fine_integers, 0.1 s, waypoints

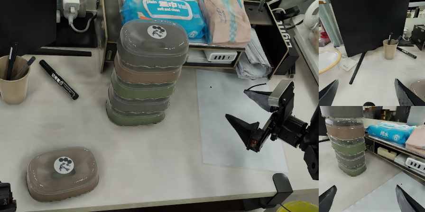R 392 -223 124, 70 69 -18, 71 -71 3, 88. L 244 328 143, 98 12 -13, 12 -99 -4, 88. Camera -105 192 772, 59 -27 -76, -17 -96 21
39237,-22272,12428,-19374,-8273,-16316,8780,24368,32832,14261,-22762,-971,-20003,8780

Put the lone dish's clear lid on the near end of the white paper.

41888,-18951,9267,-18034,-10744,-14315,8780,24368,32831,14263,-22761,-971,-20004,8780
